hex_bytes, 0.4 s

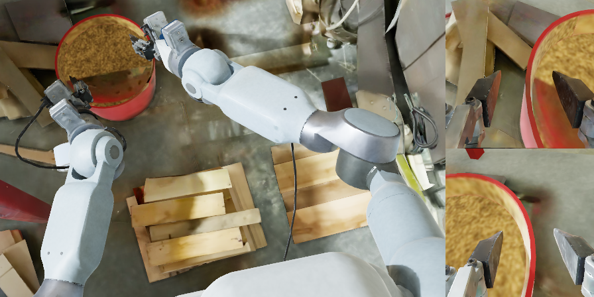R -193 1263 552, -54 61 57, 78 13 61, 52. L -369 1261 417, -43 61 67, 78 -13 61, 51. Camera 1440, 0 98 21, 100 0 0

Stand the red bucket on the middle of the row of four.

7C680782580E8057F7E727C67FC8307F081080BEBA
